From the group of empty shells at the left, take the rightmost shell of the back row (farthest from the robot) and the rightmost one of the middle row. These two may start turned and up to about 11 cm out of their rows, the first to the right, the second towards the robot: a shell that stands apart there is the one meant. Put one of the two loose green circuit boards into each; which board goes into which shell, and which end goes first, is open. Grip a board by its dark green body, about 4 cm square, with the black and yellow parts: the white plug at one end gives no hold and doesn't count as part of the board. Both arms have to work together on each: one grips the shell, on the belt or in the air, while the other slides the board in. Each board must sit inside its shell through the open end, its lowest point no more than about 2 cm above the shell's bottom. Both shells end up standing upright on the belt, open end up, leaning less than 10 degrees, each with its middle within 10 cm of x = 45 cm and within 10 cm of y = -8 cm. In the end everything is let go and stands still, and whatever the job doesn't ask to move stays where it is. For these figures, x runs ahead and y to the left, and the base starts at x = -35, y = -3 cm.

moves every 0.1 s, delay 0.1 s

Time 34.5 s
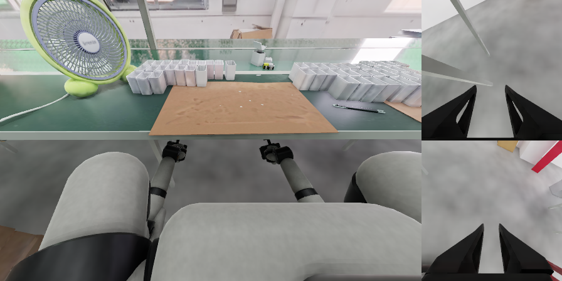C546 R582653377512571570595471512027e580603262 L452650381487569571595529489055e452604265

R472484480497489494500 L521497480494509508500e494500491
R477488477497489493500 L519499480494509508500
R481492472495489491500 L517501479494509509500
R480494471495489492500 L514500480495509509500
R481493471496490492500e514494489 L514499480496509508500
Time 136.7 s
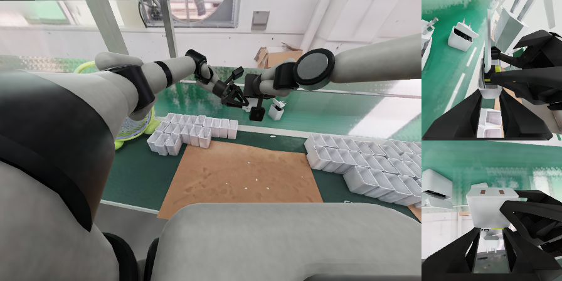C546 R539559374501558582400493506041e597499273 L534569364584537460498428431030e460526307

R500500501500500500509 L503499507506499500490
L506500514512498499490
R500491496500500500511 L509501515517498498490
R498485489499499500511 L510503511518498498490
R494480486499498500506 L510504509518497497490
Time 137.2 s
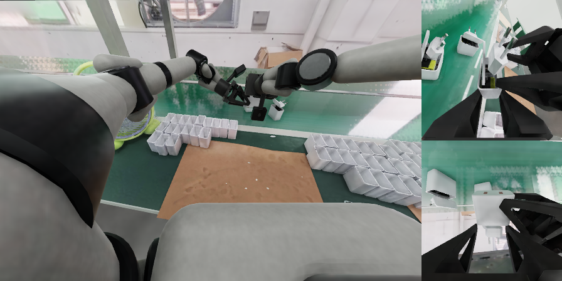C546 R541559374503558581401493509056e597498272 L537570368585542468499441419030e458527307

R495476488 L510507509517497498490
R496475488 L511511507516498498490
R497473489 L512514505516498498490
R501469492503500501500 L512517504517498499490
R501469492 L509521506517497500490
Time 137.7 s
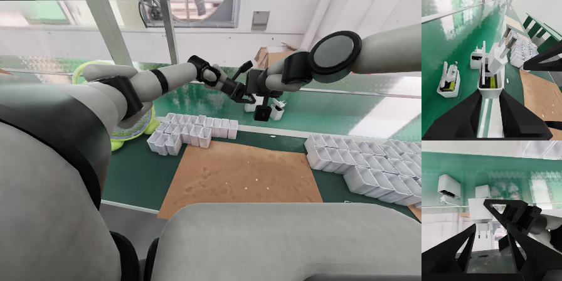C546 R539553366502561580400494507059e598495265 L544570374588545487501470405030e453531306

R500478496 L510521505516497499490e492520498
R500484501 L510521503516498499490e494522499
R500490502 L511528502513499499490
R500490502 L511530504510498499490
R500490502 L510529502505499500490
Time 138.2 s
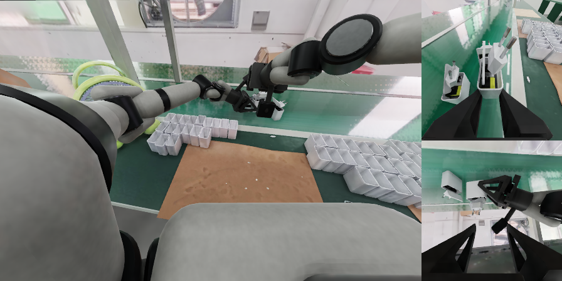C546 R539549364501560580400493507059e599494262 L548579377589546502505496400030e450539305

R500490502 L509527498
R500490502 L503522498
R500491502 L502516498
R500494502 L502510498
R500497501 L502507498
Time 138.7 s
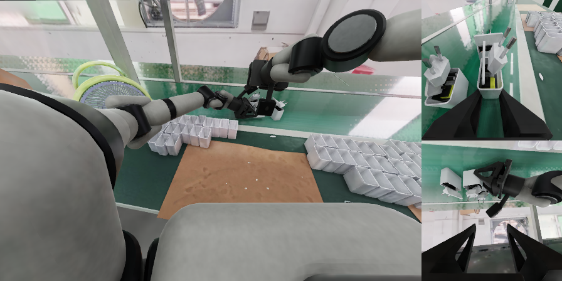C546 R539547364501559581400493507059e599493261 L551588378589545506506501400030e453544306

R500498501 L501505497499500500523
R501497501 L501505498499500500523
R500498501 L500505498500500500520
R500498501 L500505498500500500505
R501497501 L501505497
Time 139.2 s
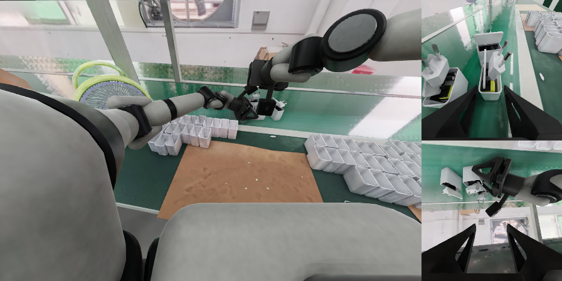C546 R539547364501559581400493507059e599493261 L551588378589545506506501400050e454545306

R500497501 L501505497
R500497501 L500506498
R500497501 L498505498
R500497501 L496503497
R501497501 L487499496
R500498501 L479496496
L479490496
L485485496
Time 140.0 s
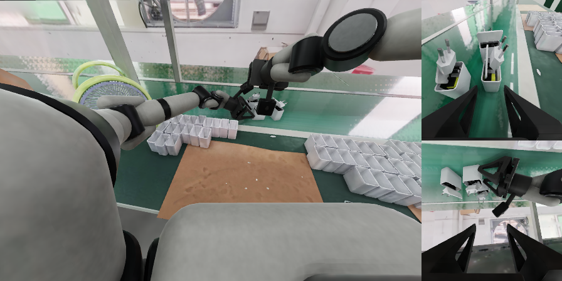C546 R539547364501559581400493507059e599493261 L545586378589545507507501400051e450543305

L491484496
L494491496
L495495496
L496495496
L498495496
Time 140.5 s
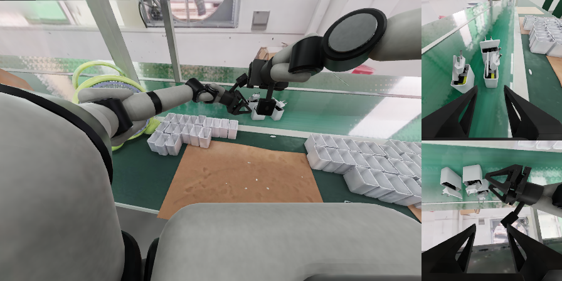C546 R539547364501559581400493507059e599493261 L541580377589545507507502400051e446539303

L499496497e497501499
L499496497e497502499
L499496497
L497501496
L498502497
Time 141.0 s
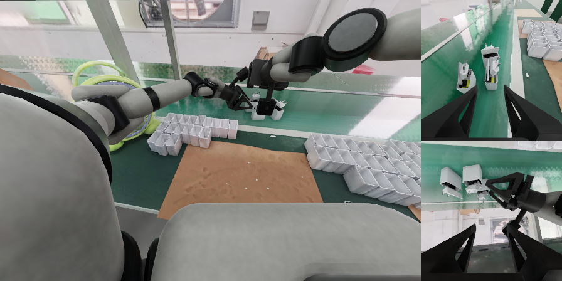C546 R539547364501559581400493507059e599493261 L541575377589544507507502400051e445538303

L499504496
L500504497
L499504497
L499504497
L500504497
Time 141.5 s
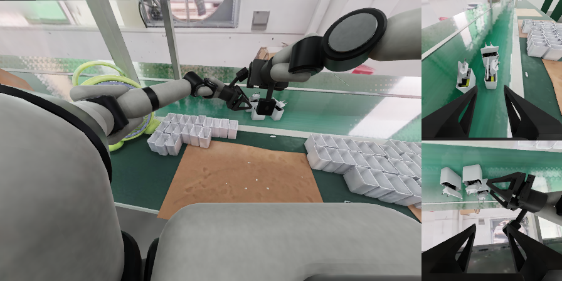C546 R539547364501559581400493507059e599493261 L541575377589545507507502400051e444538302

L500504497
L500504497
L500504497
L500504497
L500503497
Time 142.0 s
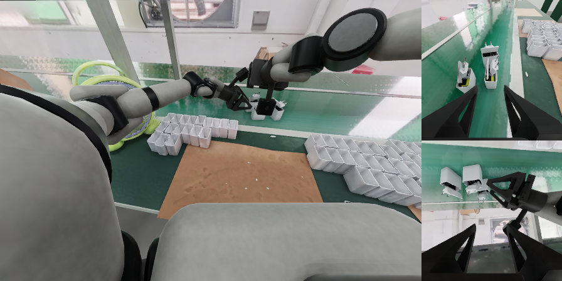C546 R539547364501559581400493507059e599493261 L540575377589545506507501400051e444538302

L500502498
hold
hold
hold
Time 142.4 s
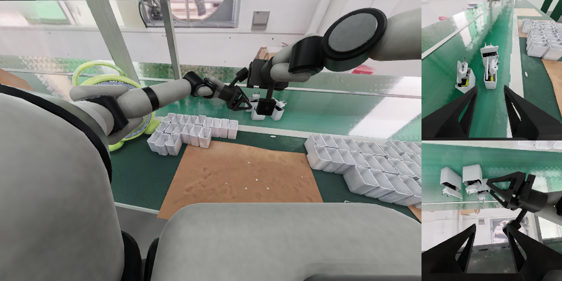C546 R539547364501559581400493507059e599493261 L541575377589545506506501400051e444538302

done
